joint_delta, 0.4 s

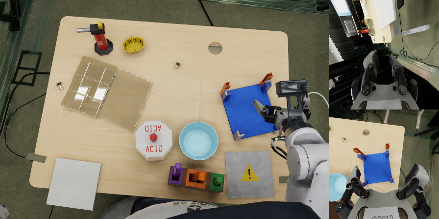R joints -101 -78 95 -128 -76 -5 66, 448 -243 145, 80 13 -59, 16 -99 0, 126. L joints -3 37 74 -83 122 56 39, 84 493 74, 81 -41 -42, -37 20 -91, 30. Camera 125 50 1030, 29 2 -96, 8 -100 0

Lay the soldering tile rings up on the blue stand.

L379661550484628498460501
